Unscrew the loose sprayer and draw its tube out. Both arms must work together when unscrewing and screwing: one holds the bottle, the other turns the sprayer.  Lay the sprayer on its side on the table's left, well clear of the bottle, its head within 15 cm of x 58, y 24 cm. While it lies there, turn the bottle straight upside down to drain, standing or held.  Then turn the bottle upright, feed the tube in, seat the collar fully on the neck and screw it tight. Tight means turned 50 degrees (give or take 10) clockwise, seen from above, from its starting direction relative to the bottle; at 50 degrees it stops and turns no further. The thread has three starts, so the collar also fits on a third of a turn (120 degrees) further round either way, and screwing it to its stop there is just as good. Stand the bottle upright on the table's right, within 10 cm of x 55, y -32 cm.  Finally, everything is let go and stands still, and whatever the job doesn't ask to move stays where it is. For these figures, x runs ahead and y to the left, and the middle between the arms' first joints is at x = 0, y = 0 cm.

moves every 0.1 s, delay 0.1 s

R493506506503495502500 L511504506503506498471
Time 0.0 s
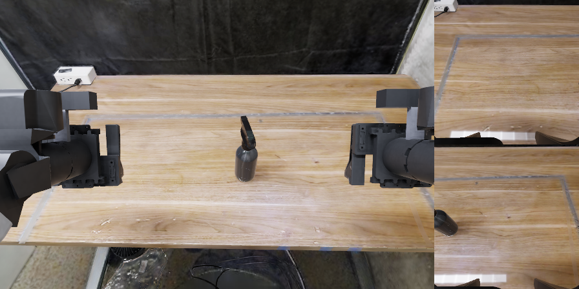C547 R569604329502569573600500498073 L443604330499567574600500502074

R486513512507490503500 L522507512506512496471
R476524520511483505500 L537513520510520493485
R469532524513478507500 L550520524512527492507
R465532530516474508500 L557522527514531490500
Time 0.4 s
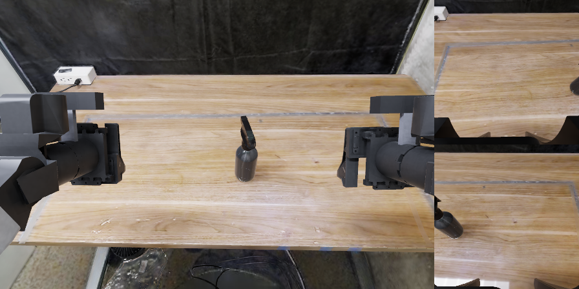C547 R566609332494564576600503506073 L449605334508562578600497492047

R462527534519472509500 L559520531516533490500
R461526537521472509500 L560519533517534489500
R461527536521472509500 L560518532518535490500
R461526535522471509500 L561516530518535489500
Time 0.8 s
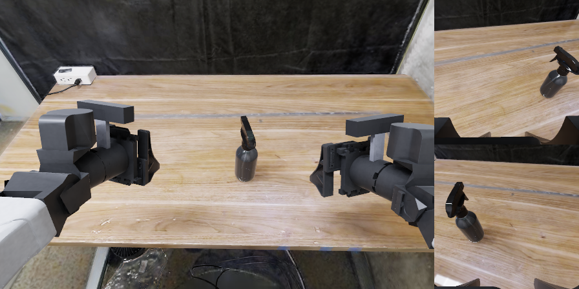C547 R555620340469552580595509530073 L464612343537549579592489463046

R461524533523471509500 L562514528519535489500
R462522532524471509500 L561514526520535489500
R462521529524471509500 L561514523520535489500
R462519527524471509500 L560513521520535489500
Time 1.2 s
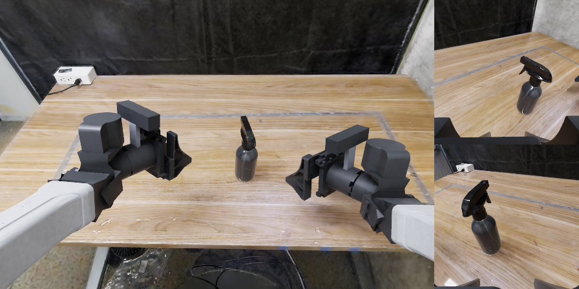C547 R545632350445535576583512555073 L481619353565532569575487435046

R462519525525471509500 L559509522521535489500
R465513522524474508500 L554501521521532489500
R468505521523476508500 L548496518521529489500
R474495514520481507500 L536495509516522492500
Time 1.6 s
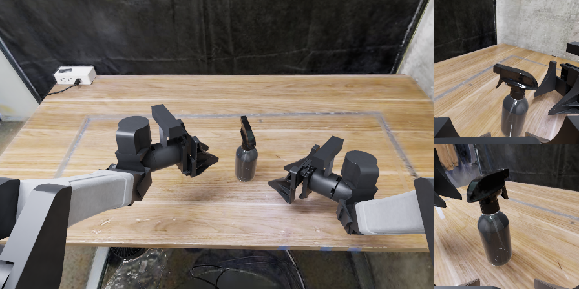C547 R536644359426518564566508574073 L498626362586515549550492414046

R478493508515485505500 L526497503512517494500
R484494500509489503500 L515499497506511496500
R489498497504493502500 L509501496503507497500
R492502495501495502500 L506505496500505499500
